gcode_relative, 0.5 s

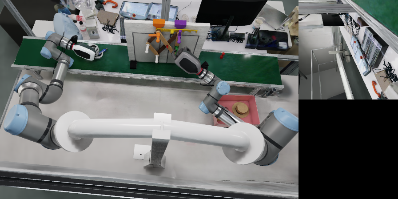R 663 -98 452, 69 51 -51, -2 72 69, 13, tips -36 114 197, -34 144 197, -24 122 123, -46 121 109, -64 115 91. L 786 479 233, 54 -42 -73, -62 -78 -1, 33, tips 40 105 197, 36 153 198, 26 121 119, 47 120 105, 66 113 87. Camera -203 24 1623, 40 3 -92, 8 -100 0

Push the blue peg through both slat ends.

T1 G91 G1 X0.4 Y0.0 Z0.3 A0.0 B0.0 C0.0 S0.0
T2 G91 G1 X0.3 Y-0.4 Z-11.3 A0.0 B0.0 C0.0 S32.7
